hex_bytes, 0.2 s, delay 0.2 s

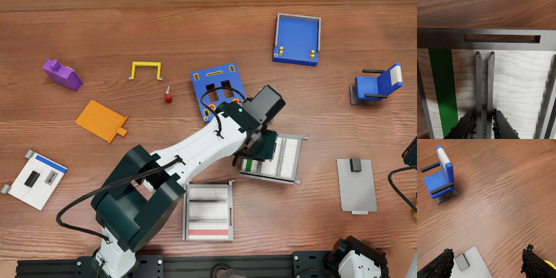R 433 647 211, 39 71 58, 84 -2 -54, 49. L 128 826 249, 36 93 1, 91 -35 -24, 11. Camera 899, 0 95 33, 100 0 0

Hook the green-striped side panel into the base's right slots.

80080080080080080074887C7BE79F7508BE963FFF
